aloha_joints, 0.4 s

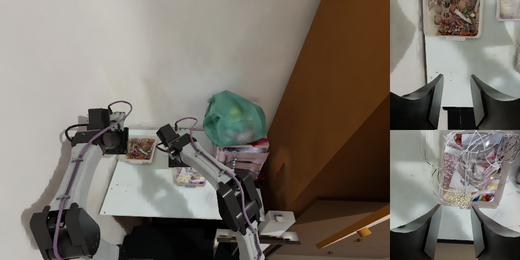R joints 40 115 102 -53 19 34, 372 38 130, 50 1 -86, 4 -100 1, 43. L joints 8 87 84 -48 5 7, 379 276 217, 63 0 -78, -1 -100 -1, 40. Camera -92 -40 868, 67 3 -74, 4 -100 -1
[0.148, 1.526, 1.471, -0.840, 0.091, 0.125, 0.46, 0.705, 2.013, 1.786, -0.922, 0.328, 0.591, 0.50]

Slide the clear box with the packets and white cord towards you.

[0.129, 1.595, 1.396, -0.592, 0.085, 0.090, 0.25, 0.685, 2.201, 2.002, -0.908, 0.356, 0.579, 0.26]
